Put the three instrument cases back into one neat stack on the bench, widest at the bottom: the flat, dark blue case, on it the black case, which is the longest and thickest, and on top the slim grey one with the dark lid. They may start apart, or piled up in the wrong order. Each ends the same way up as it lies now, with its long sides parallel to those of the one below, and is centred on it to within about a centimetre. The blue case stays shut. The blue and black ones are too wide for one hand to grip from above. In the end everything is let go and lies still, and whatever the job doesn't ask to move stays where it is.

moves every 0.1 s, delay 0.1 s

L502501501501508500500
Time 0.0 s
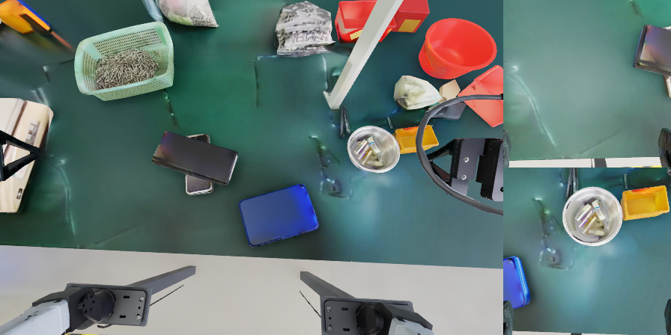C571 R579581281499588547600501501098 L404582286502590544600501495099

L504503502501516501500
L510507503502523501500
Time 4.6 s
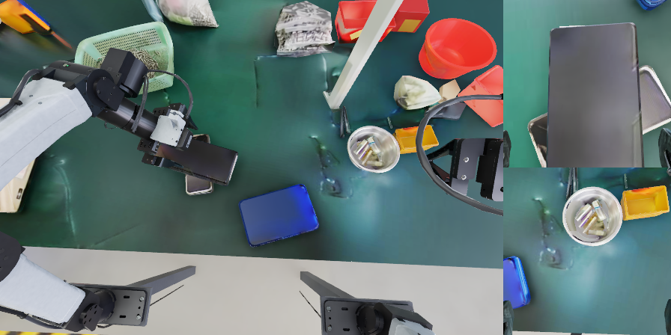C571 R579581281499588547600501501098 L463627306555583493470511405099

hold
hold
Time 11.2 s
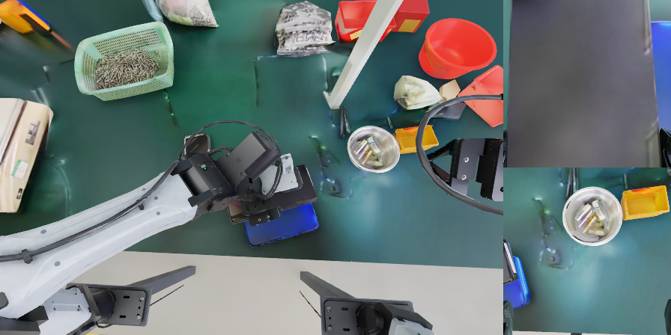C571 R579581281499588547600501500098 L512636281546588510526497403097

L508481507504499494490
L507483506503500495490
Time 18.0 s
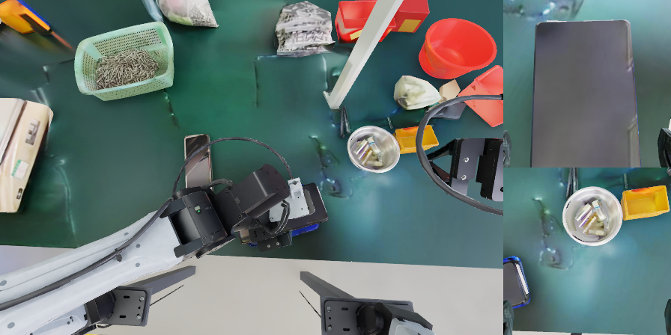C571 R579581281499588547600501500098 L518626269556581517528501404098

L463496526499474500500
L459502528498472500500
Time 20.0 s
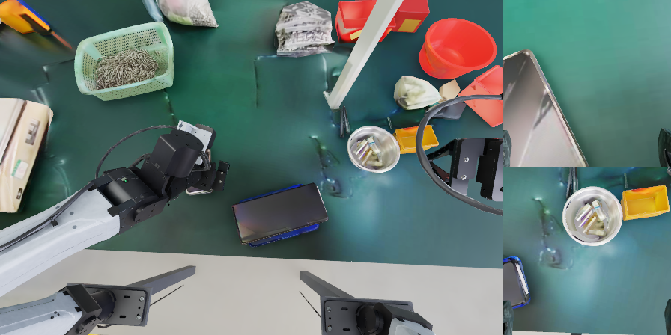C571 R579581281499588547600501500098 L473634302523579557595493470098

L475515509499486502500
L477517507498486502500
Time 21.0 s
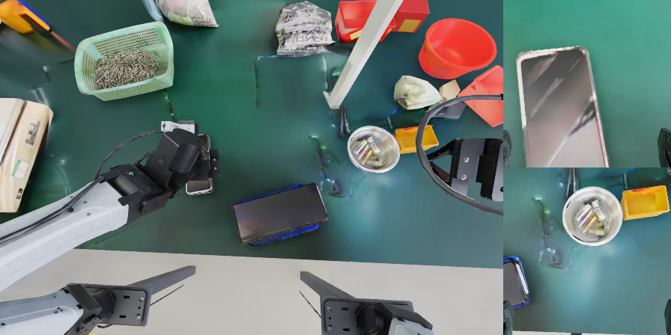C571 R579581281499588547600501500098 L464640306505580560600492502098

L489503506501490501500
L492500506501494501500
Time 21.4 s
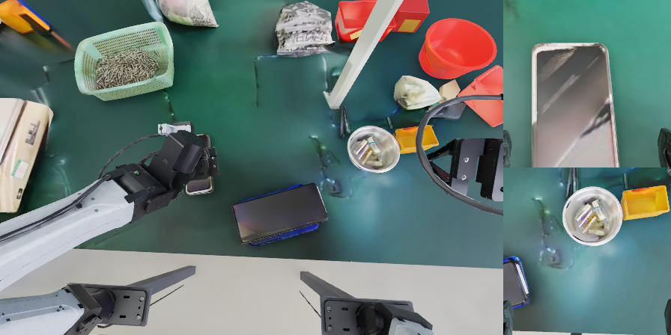C571 R579581281499588547600501500098 L463641306502580560599491508098

L493501504501497502500
L494501503500497502500
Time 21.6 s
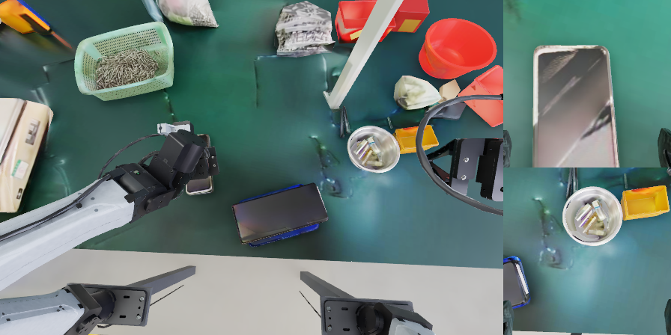C571 R579581281499588547600501500098 L463641307501579561599492509098

L496502502
L498501501
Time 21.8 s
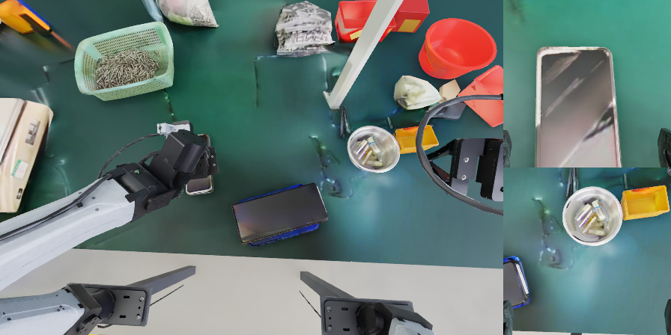C571 R579581281499588547600501500098 L462641307500580561599493510098

hold
hold
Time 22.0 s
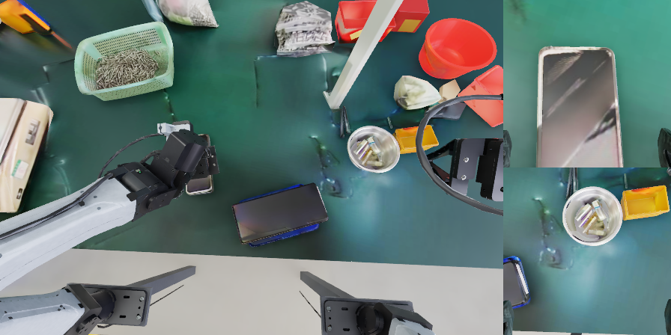C571 R579581281499588547600501500098 L462641307499580561599493510098

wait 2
L499504504499500501500
L498509508498500501500
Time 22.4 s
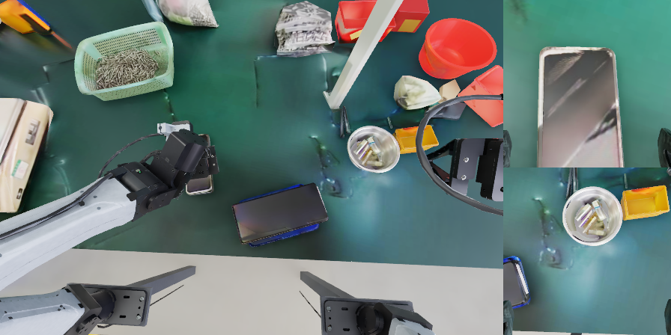C571 R579581281499588547600501500098 L462641307499580561599493510098

L498515508497499502500
L498518506496500502500
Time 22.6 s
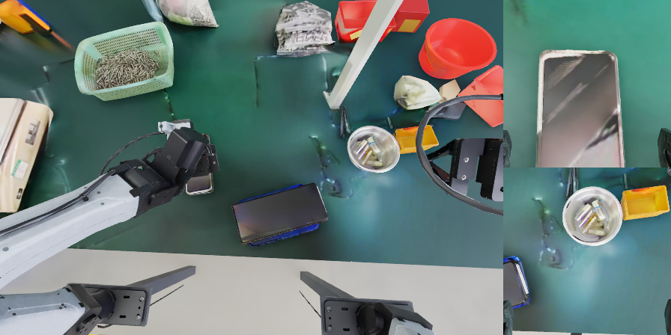C571 R579581281499588547600501500098 L461644309497581559599495512098

L500520503495501502500
L500522501494501502500
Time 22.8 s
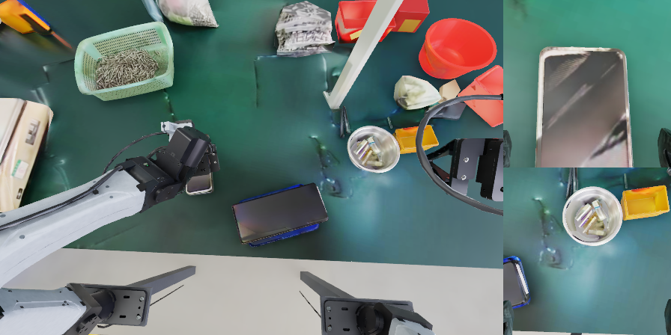C571 R579581281499588547600501500098 L461647310495582557599497513098

L502521500494502502500
L503520499494502502500
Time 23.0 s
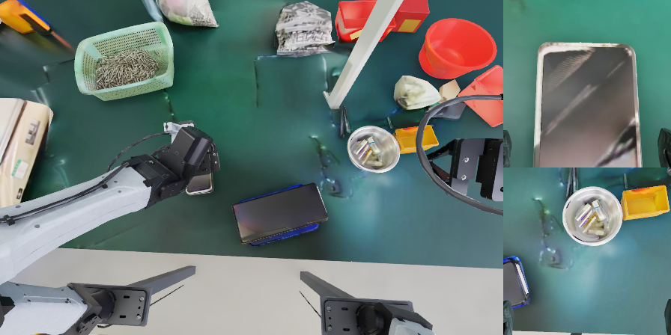C571 R579581281499588547600501500098 L461650310494583555599499513098

L502516499495502501500
L502514499496502501500
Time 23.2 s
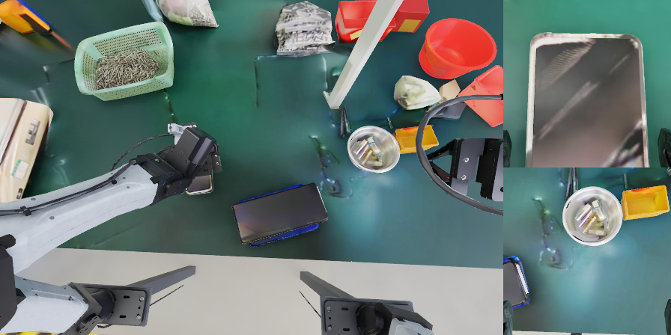C571 R579581281499588547600501500098 L461653310492585553599501513098

L502509498497502500500
L502504498
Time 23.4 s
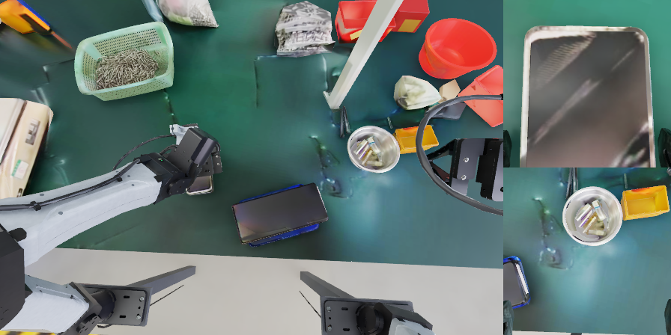C571 R579581281499588547600501500098 L461655310492585552599502513098

L502502499499502499460
L502502499499502499460
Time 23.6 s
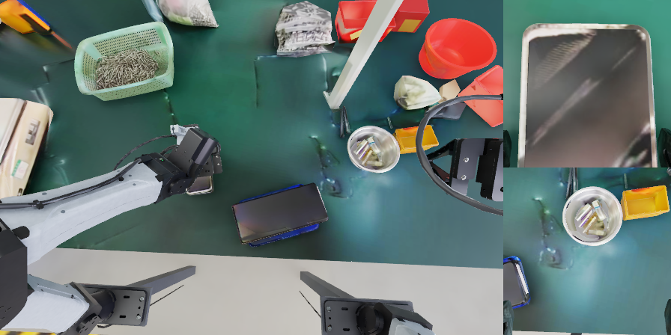C571 R579581281499588547600501500098 L461655310492585552599501513076

L503490498499502499482
L503478497499502499485
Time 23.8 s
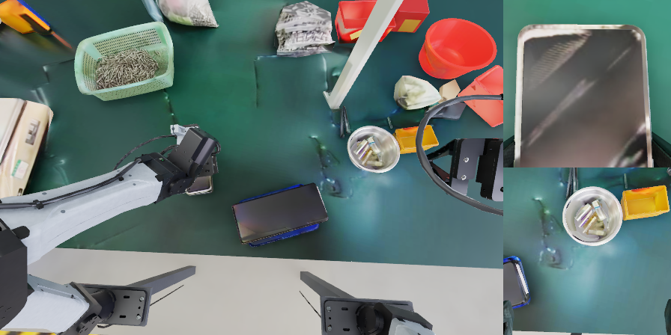C571 R579581281499588547600501500098 L461654310492585551599502513074

L508461496500505498485
L515447497502508497485
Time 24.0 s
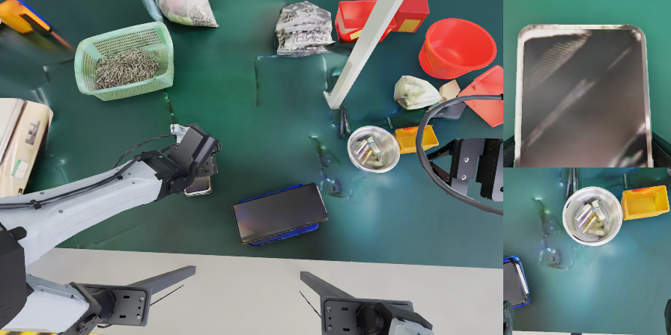C571 R579581281499588547600501500098 L459653307489588547599505512074

L526437499505515495490
L534433501508521493490
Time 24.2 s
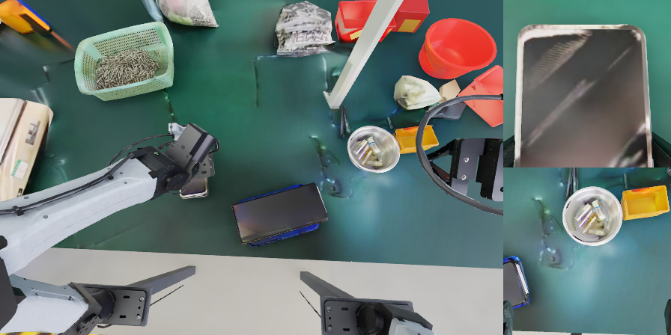C571 R579581281499588547600501500098 L460647307491588546599505509074

L540441494507527494490
L542449487505529496490
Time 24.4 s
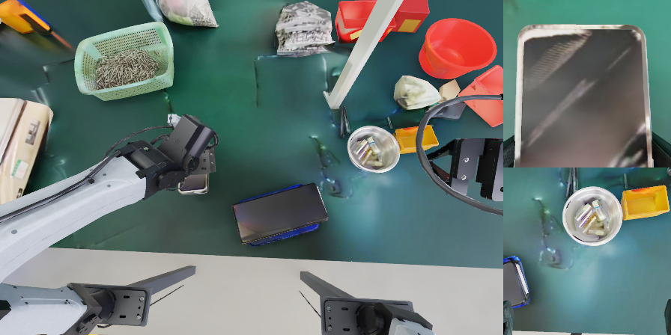C571 R579581281499588547600501500098 L465639307499587549600503498074

L545457484503530497490
L548460483503530496490
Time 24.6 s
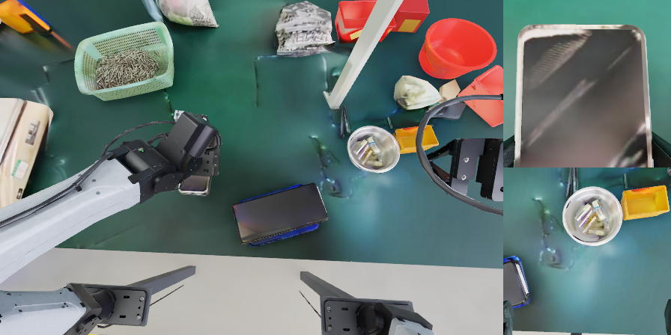C571 R579581281499588547600501500098 L470635304504588547599503485074

L537465488504522495490
L538468486505522495490
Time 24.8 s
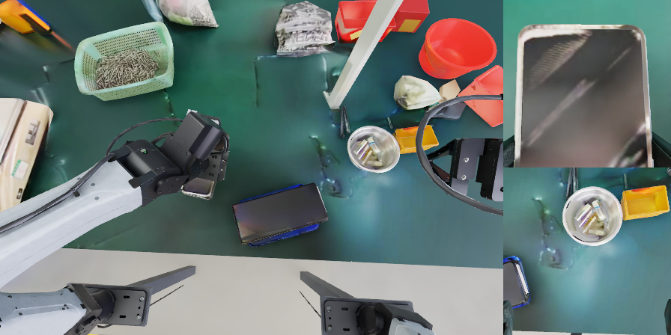C571 R579581281499588547600501500098 L477633302511588546596502472074

L540469483504523496490
L535470486504520495490
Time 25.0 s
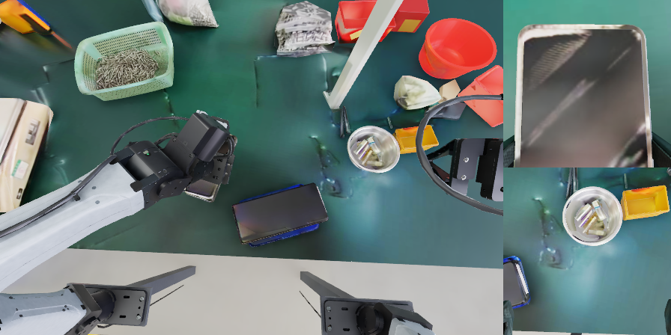C571 R579581281499588547600501500098 L480632300515588544593503464074

L539471485504521494490
L541476483504523495490
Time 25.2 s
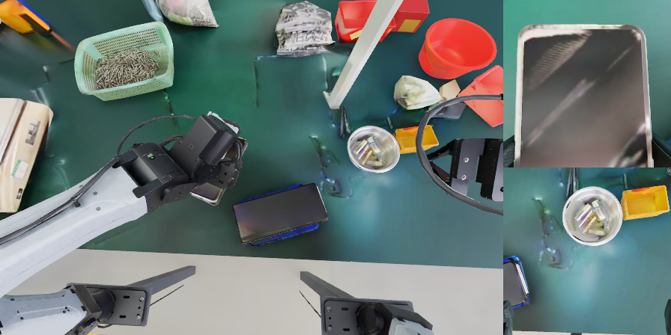C571 R579581281499588547600501500098 L485630298519588543590502456074

L537478485504520496490
L540483483503522496490
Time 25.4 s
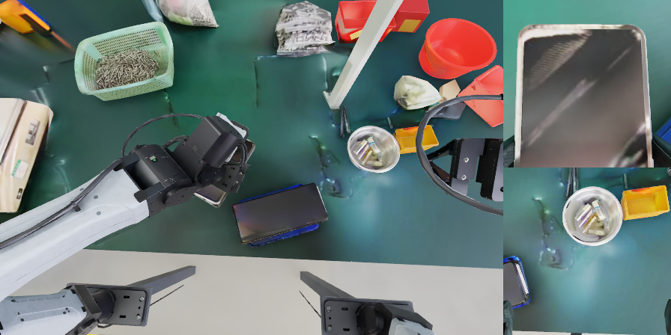C571 R579581281499588547600501500098 L491627296525587542585501447074

L542488482502524497490
L534491484501520497490
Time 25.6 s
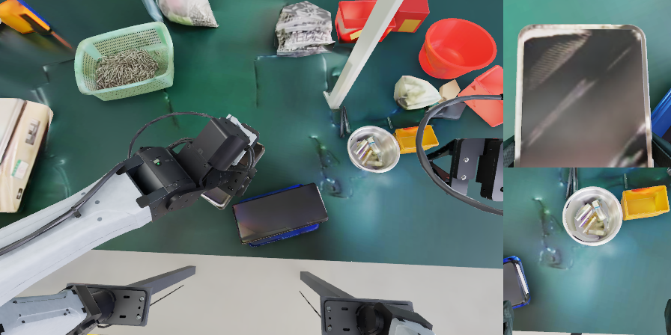C571 R579581281499588547600501500098 L495626295529587541580502440074

L537493482501522497490
L539492481501523497490
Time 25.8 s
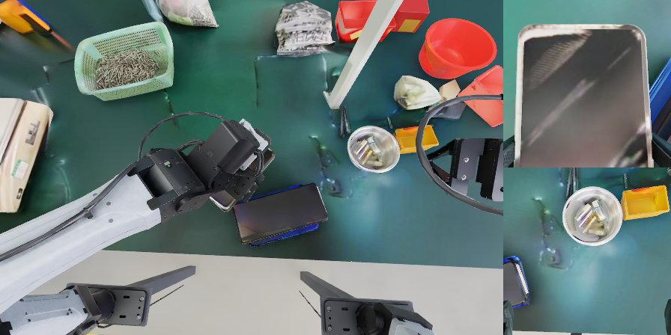C571 R579581281499588547600501500098 L499627292532587537575501433074

L534491485501520497490
L533492483501521496490
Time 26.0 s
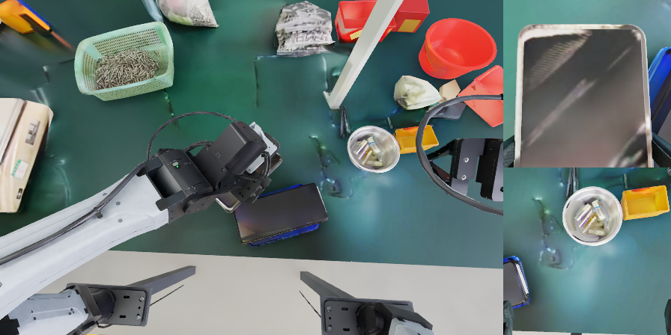C571 R579581281499588547600501500098 L504627290535587534568501426074

L530493484501521496490
L530493484501521496490
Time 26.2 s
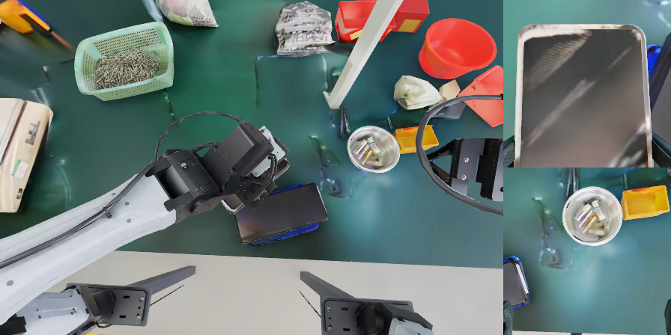C571 R579581281499588547600501500098 L506628289538587531562501422074

L530493484501521496490
L527491486501520496490
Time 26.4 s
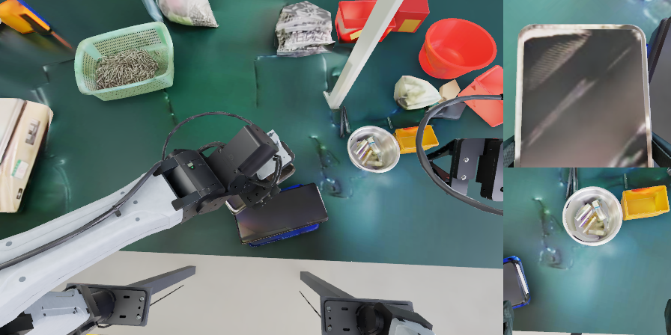C571 R579581281499588547600501500098 L509629288540587527555501417074

L524491487501519496490
L522491487501517496490
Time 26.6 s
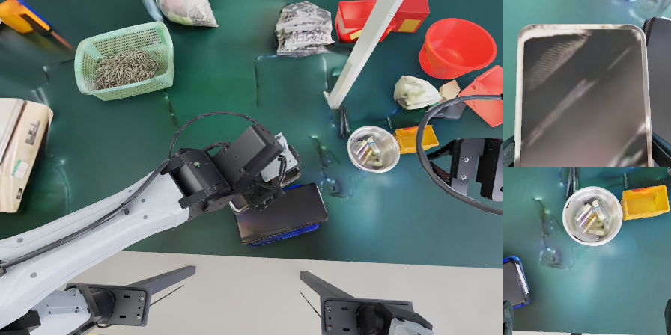C571 R579581281499588547600501500098 L511629287542587524549501413074

L519491488501514496490
L518491487501515496490
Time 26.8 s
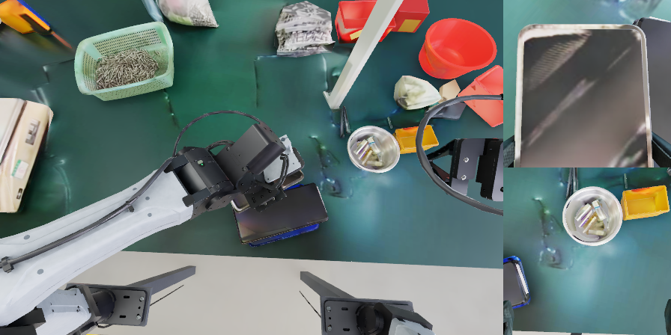C571 R579581281499588547600501500098 L513629287543587522545501411074

L518492487500518496490
L519493487500520496490
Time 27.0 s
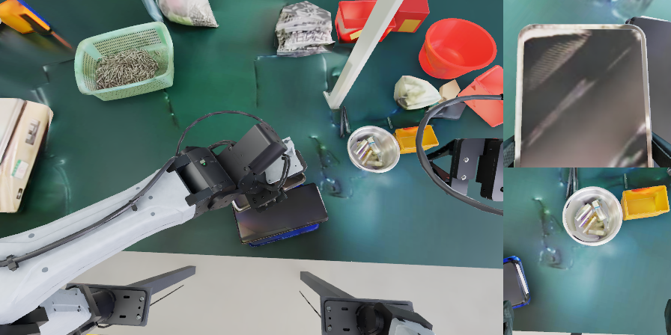C571 R579581281499588547600501500098 L514630286544588520540501408074

L518493489500517495490
L514491491500513495490
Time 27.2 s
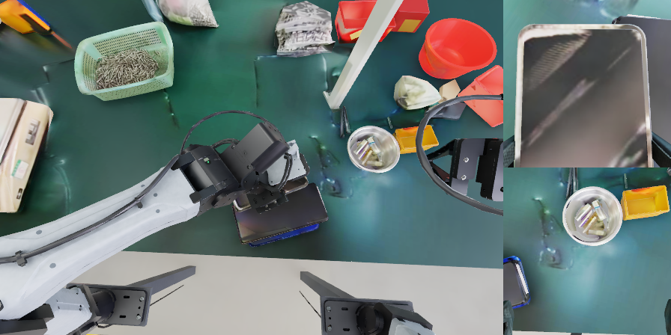C571 R579581281499588547600501500098 L515631285545588516533500405074

L512489493501509495490
L511488494501506495490
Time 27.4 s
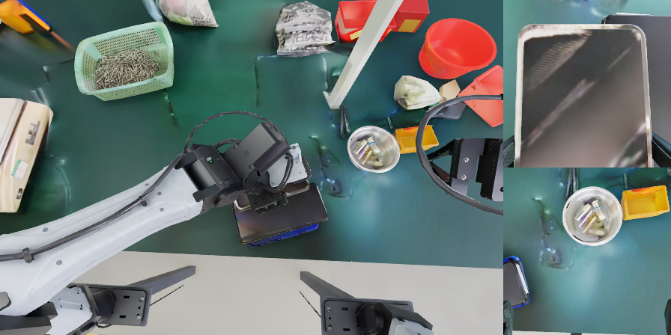C571 R579581281499588547600501500098 L516631284546588514530500404074

L510488495500505495490
L510488495500504495490
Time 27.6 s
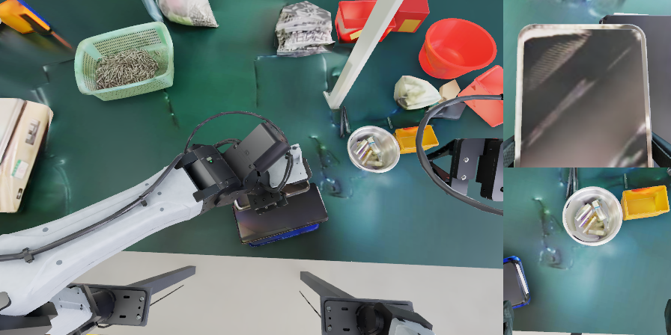C571 R579581281499588547600501500098 L516631284546588514529500404074

L509489496500504496490
L506492496501503497490
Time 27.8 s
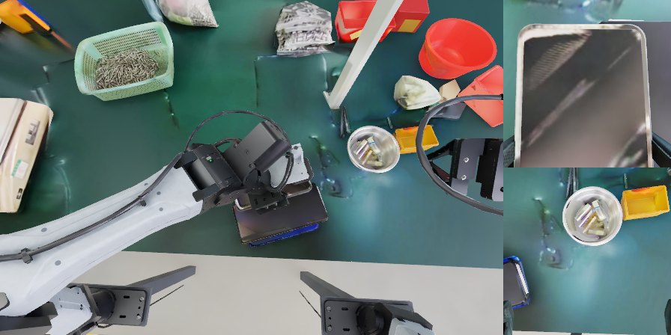C571 R579581281499588547600501500098 L517629284548587513527499404074

L504494497
L502496497
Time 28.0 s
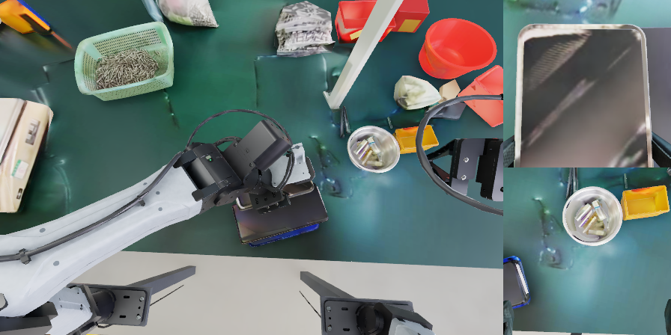C571 R579581281499588547600501500098 L518629284549586513526499403074

L501497498
L500497499
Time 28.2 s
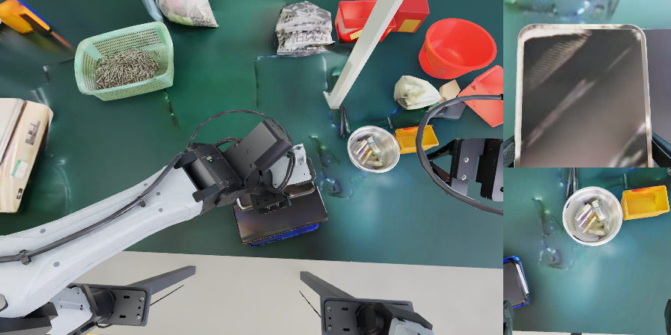C571 R579581281499588547600501500098 L518629283550586512525499403074

L500497500
L499498500
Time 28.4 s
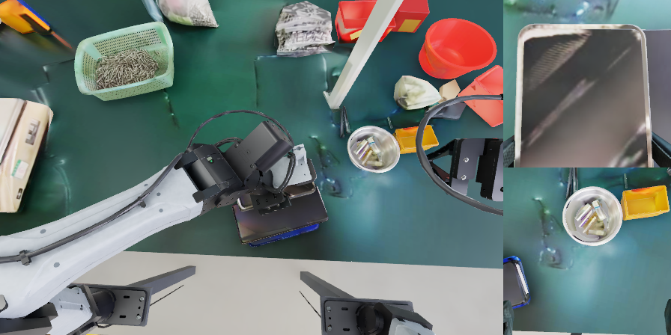C571 R579581281499588547600501500098 L519628283550586512525500403074

L499498500
L499498500
L499498499
L499498499
L499498499
L498498500
L498498500
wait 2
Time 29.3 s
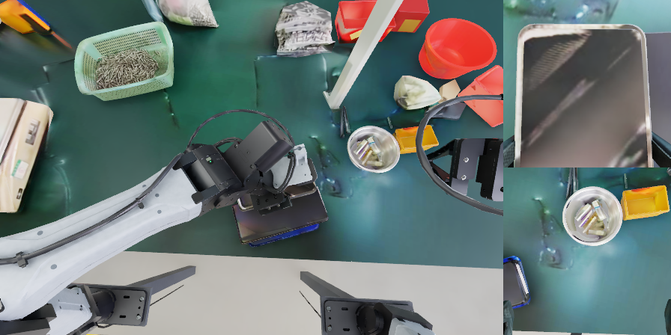C571 R579581281499588547600501500098 L519627283551585513525500403074

L498503500
L498503500
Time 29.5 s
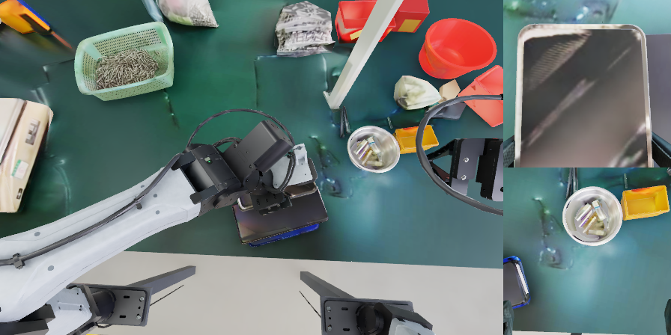C571 R579581281499588547600501500098 L519627283551585513525500403074

L499503500
L499502501
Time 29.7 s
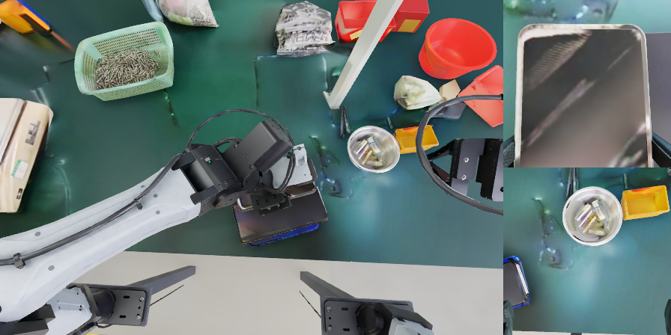C571 R579581281499588547600501500098 L518628283550585513525500403074

L499502501
L502502489
L504502477
L505501478
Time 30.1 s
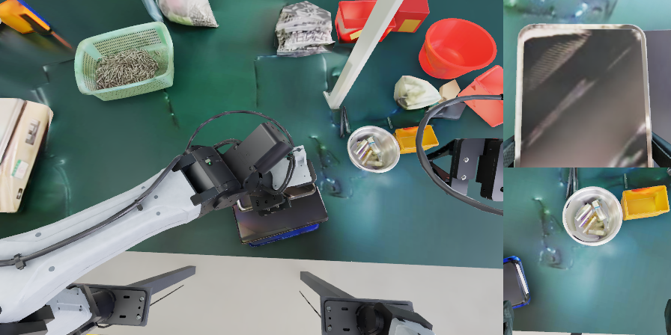C571 R579581281499588547600501500098 L518629280549586513524500403074

L506499479499498499490
L505501485500496499490
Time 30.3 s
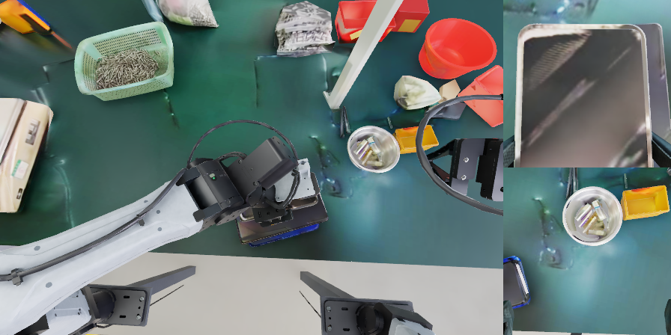C571 R579581281499588547600501500098 L520629276550586512523500403074

L503504485499496500490
L503504485499497500490
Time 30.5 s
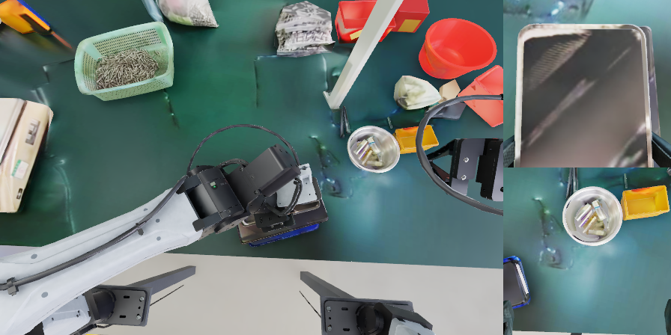C571 R579581281499588547600501500098 L521630273550586512524500403074

L502502491500497500490
L501503496
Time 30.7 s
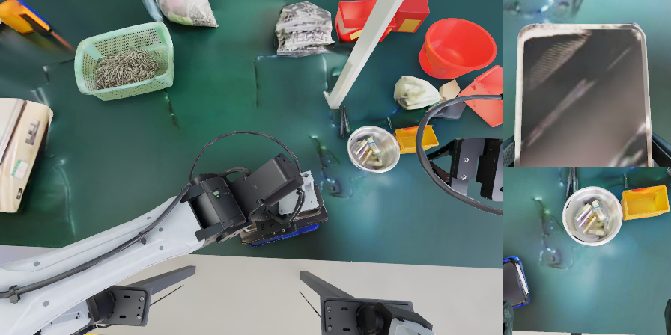C571 R579581281499588547600501500098 L521631271549586512524499403074

L501504500
L500507500
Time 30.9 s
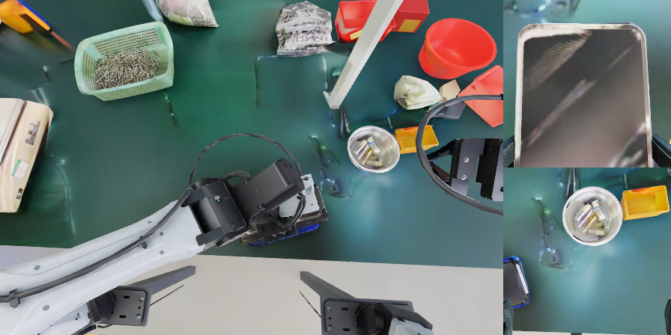C571 R579581281499588547600501500098 L521631270550586513525500403074

L500508499
L500509498
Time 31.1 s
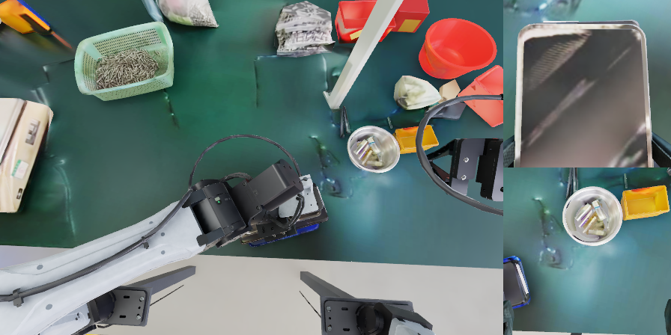C571 R579581281499588547600501500098 L521632271550586513525500403074

L501508498
L501506498
